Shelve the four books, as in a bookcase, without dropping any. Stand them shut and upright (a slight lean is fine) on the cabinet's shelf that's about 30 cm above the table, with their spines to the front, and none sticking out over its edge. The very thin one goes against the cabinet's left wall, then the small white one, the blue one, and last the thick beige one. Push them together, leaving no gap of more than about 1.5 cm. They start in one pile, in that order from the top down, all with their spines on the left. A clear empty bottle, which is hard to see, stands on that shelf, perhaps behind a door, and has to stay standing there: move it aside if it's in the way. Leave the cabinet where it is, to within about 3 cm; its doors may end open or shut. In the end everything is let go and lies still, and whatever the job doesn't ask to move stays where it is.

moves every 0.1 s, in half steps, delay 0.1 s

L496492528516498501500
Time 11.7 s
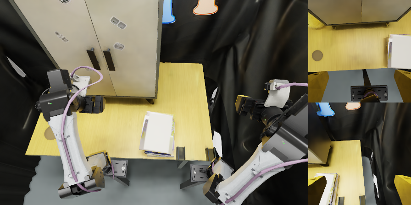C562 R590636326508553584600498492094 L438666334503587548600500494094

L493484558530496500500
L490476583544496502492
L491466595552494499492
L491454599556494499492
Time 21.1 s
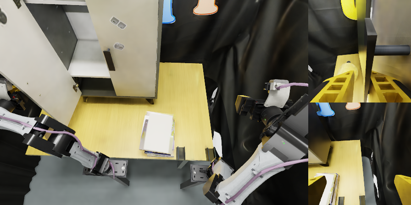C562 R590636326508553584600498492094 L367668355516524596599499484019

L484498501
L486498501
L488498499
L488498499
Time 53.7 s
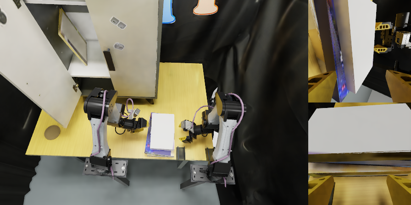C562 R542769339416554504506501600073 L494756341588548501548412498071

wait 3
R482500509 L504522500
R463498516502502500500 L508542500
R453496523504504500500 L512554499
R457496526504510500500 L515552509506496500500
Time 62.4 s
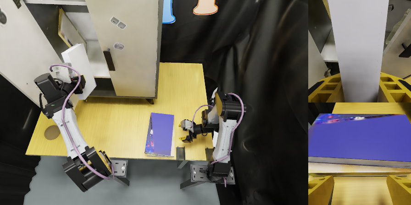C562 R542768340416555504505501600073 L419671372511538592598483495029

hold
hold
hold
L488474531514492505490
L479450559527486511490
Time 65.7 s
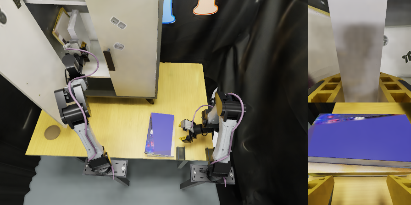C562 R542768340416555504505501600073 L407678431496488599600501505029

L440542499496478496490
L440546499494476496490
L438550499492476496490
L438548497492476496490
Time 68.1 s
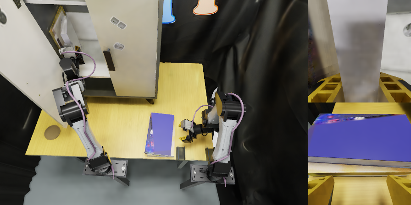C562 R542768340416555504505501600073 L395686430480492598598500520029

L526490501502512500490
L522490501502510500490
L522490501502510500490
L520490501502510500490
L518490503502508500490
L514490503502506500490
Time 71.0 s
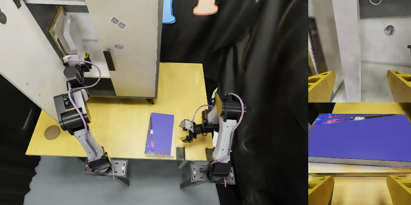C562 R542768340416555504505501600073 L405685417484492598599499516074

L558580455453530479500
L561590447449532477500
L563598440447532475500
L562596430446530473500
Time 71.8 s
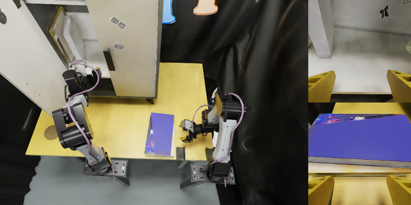C562 R542768340416555504505501600073 L421699402511529595598483494074

L554568429463524480500
L560568429463524480500
L564572428463526480500
L564572430465524482500
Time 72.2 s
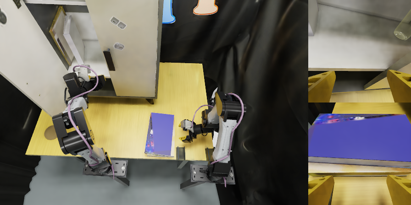C562 R542768340416555504505501600073 L428705394523541588595472488074

L572574432465526480500
L578574434467528480500
L581570438469528480500
L583570437469528480500
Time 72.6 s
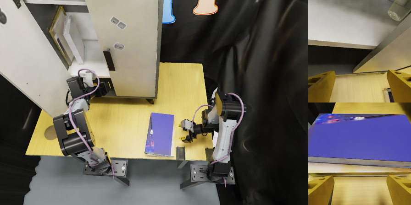C562 R542768340416555504505501600073 L436713387534551579591462485074

L583572437469528478500
L583576437467528478500
L585582435467528476500
L585588435465526476500
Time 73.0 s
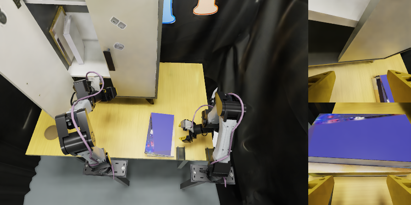C562 R542768340416555504505501600073 L446720381547556568586453480074

L586586433465526474500
L563564446473520479500
L561560447473518477500
L565560444473518477500
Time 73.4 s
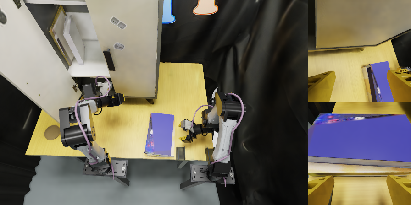C562 R542768340416555504505501600073 L456729376558559556580444477074

L577572436467522474500
L565560442473518477500
L561556445473516477500
L563552442475516477500
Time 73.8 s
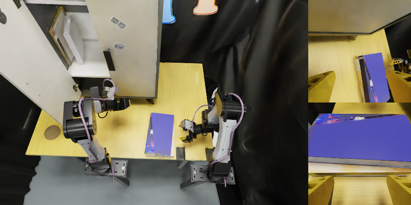C562 R542768340416555504505501600073 L465736370567560544573436477074

L573562438471520476500
L563552440473518477500
L559550439473516477500
L561548437475516475500
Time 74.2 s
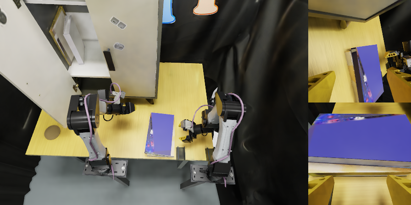C562 R542768340416555504505501600073 L474743365574559533566428478074

L570556428471518474500
L558546433473516477500
R498510496500502500500 L555542435473516477500
R498520492500506500500 L555540435473516477500
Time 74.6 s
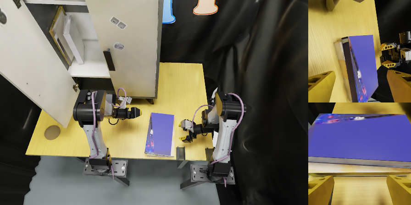C562 R542768340416555504505501600073 L483750359581555521559422481074

R495528488498508500500 L558550427469518478500
R495530486496508500500 L548540431471516482500
R495530488496508500500 L537532438473512485500
R498526492498508500500 L527526444477510489500
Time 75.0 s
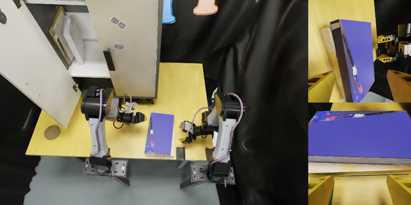C562 R542771339417555507508500600073 L490757352585552509553416485074

R498524492498506500500 L523528445477510489500
R498524492 L521528445477510491500
R498522492498504500500 L519524449477510491500
R497520490 L516518455480508493500
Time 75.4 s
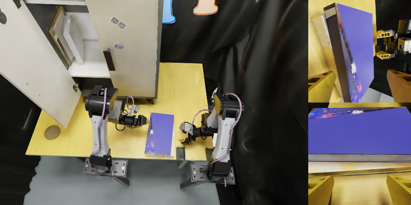C562 R542773338417555509511499599073 L493761348586551503551415488074

R497518490 L512516457482506493500
R497516490496504500500 L512516455482506493500
R495516488496504500500 L511518453480506493500
R495516486494504500500 L511518451480506493500
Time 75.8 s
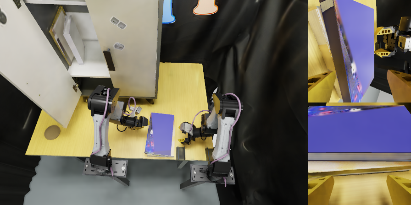C562 R542774339417555511512498599073 L495762346586551500550414488074

R495516486494502500500 L508512458482506493500
R497514490 L504508462484504493500
R497512490 L502506466484504493500
R495512488 L502506464484504495500
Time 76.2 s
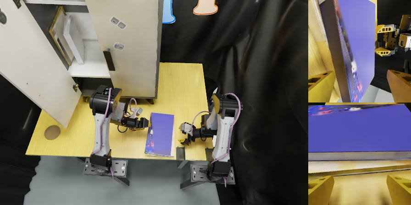C562 R542775339417555512514498599073 L495764345586550498550414489074

R495512486 L502506464484504495500
R497510488 L502506462484504495500
R498506494 L500506466486502495500
L500504472490502497500
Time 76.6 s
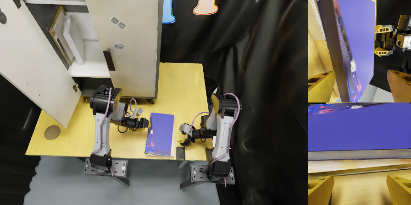C562 R542776337417555511514500599073 L496764344587549497548413491074

L499502482494502498500
L500500492
hold
hold
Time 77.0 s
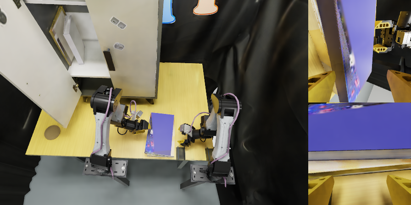C562 R542776337417555511513500599073 L496764341588548494547412495074

hold
hold
R480500507502502500500 L502522502
R461500512502504500500 L502542502
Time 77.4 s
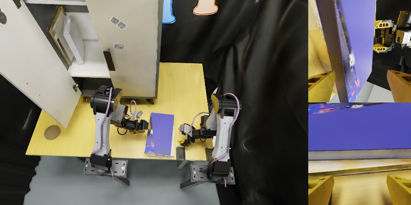C562 R542776337417555511514500599073 L496764341588547494547412494074

R451498519502508500500 L506556504
R457496526502512502500 L509556512
R466494536504514502500 L519540519508498500500
R468492536504512502500 L527528521508498500500
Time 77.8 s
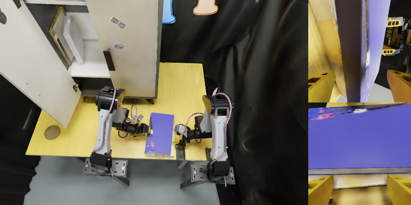C562 R534777337417555510514502599073 L496773338587548491548412497074

R459494528504508500500 L523512521506496500500
R451494523504506502500 L513506521506496500500
R445494517506500502500 L503502524504494502500
R443494511506498504500 L501502520504494502500
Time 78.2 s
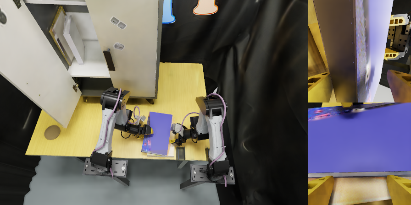C562 R529777338418557512517504598073 L500775338588547491547412494074

R450492509506494504500 L499504516502494502500
R458492508506494506500 L499502514
R468490510506494506500 L501496514
R477490511508494506500 L503494512
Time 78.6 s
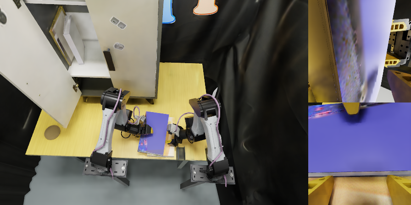C562 R524778338419558511516505599073 L499777339587549492549413495075

R479488511508494506500 L507478512
R479488511508494506500 L509464510
R510488507508494508500 L511454509
R540488504510494507500 L511442511
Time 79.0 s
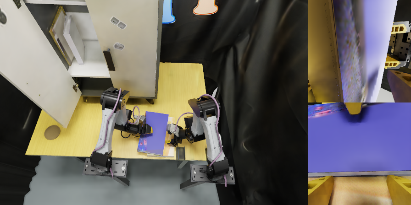C562 R523778338419558511517505598073 L499776339587550493549413496075

R562486499508494508500 L513440511504502496500
R580488494506494506500 L515440509
R581484488506492506500 L516440503
R577484486506490504500 L516442499
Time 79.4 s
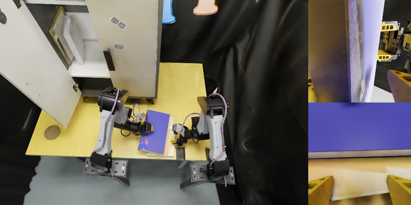C562 R533778338419557513518503598073 L500770340587549494549413496075

R549484487506490504500 L514454499502502498460
R518480491508488506500 L510470499500502498460
R498478494508488508500 L508478502502502498460
R494476502508492508500 L506482502502502498463
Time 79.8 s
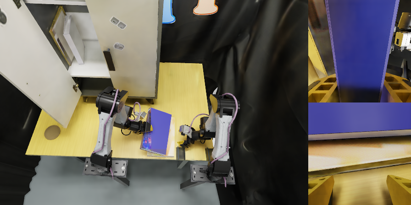C562 R542779336419558512517503599073 L501765340588548494547412495035

R494476508508494508500 L500490504500500502467
R497478512508496506500 L498492504498498504467
R497480512506498506500 L498494502498498504467
R498488506 L488466503
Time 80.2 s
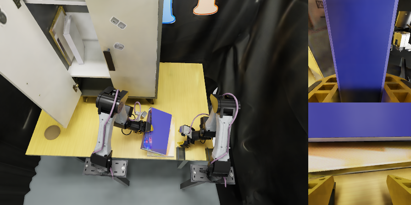C562 R542777336418556511514502599073 L502764340588548493547412493033

R500496502 L476440501
L476438499
L462434500504498494490
L456432496512498491490
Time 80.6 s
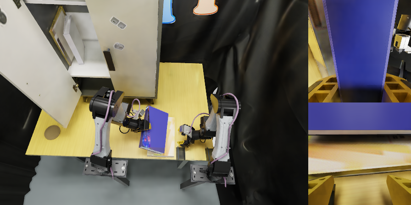C562 R541776336417554510513501599073 L498759341584554495554416498033

L454430493514498491490
L448426497518496491490
L446428501522494493490
L442430499524492493490
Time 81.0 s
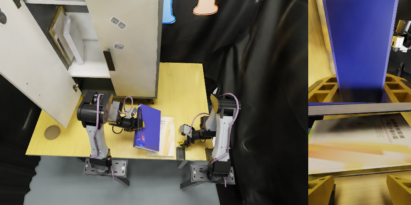C562 R541776336417554510513501599073 L488752341581559503559419501033

L440432495524492497490
L442432493524492497490
L444434495524492497490
L444434495526490499490
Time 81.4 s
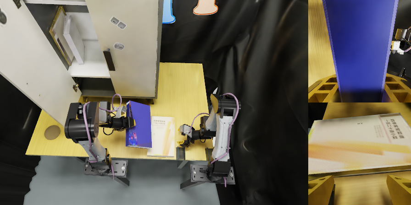C562 R541776336417554510513501599073 L475744341576563517564423502033

L444434495526490499490
L446436497526490501490
L444434501528490500490
L444432505528490502490
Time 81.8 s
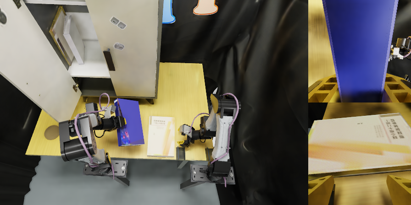C562 R541776336417554510513501599073 L463737340568566531569428504033

L448430509530490502490
L447424517532490504490
L443416527536490504490
L440412535538490506490
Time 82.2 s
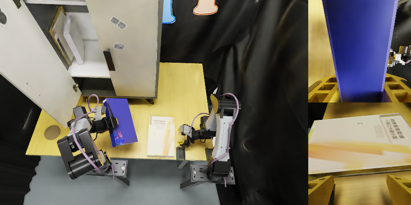C562 R541776336417554510513501599073 L453731338559568543572432509033

L438404541541492510490
L440400545543494512490
L440396545543494512490
L445390551545496514490
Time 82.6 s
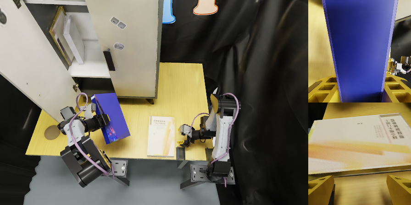C562 R541776336417554510513501599073 L442723341549568555576436511033

L447384555545498514490
L451378561547500515490
L455374565547500517490
L458370568549500519490
